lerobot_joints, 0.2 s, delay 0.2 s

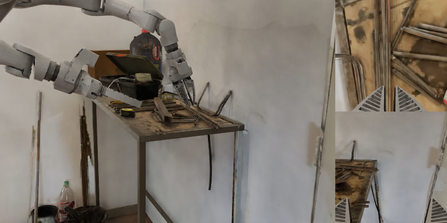R joints -129 3 9 -163 5 -17 6, 331 -264 150, 92 0 -40, 1 -100 3, 119. L joints -40 14 110 -66 -24 39 -46, 687 34 60, 33 -6 -94, -93 15 -34, 13. Camera 8 -1307 363, 38 90 -22, 92 -39 1
{"right_j1.pos": -128.8, "right_j2.pos": 3.1, "right_j3.pos": 9.3, "right_j4.pos": -162.8, "right_j5.pos": 4.6, "right_j6.pos": -17.4, "right_j7.pos": 6.2, "right_grip.pos": 99, "left_j1.pos": -40.2, "left_j2.pos": 13.7, "left_j3.pos": 109.9, "left_j4.pos": -66.1, "left_j5.pos": -24.3, "left_j6.pos": 38.9, "left_j7.pos": -46.3, "left_grip.pos": 11}

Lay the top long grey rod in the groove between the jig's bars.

{"right_j1.pos": -128.8, "right_j2.pos": 3.1, "right_j3.pos": 9.3, "right_j4.pos": -162.8, "right_j5.pos": 4.6, "right_j6.pos": -17.4, "right_j7.pos": 6.2, "right_grip.pos": 99, "left_j1.pos": -37.8, "left_j2.pos": 10.7, "left_j3.pos": 110.0, "left_j4.pos": -59.9, "left_j5.pos": -23.4, "left_j6.pos": 35.7, "left_j7.pos": -46.5, "left_grip.pos": 12}
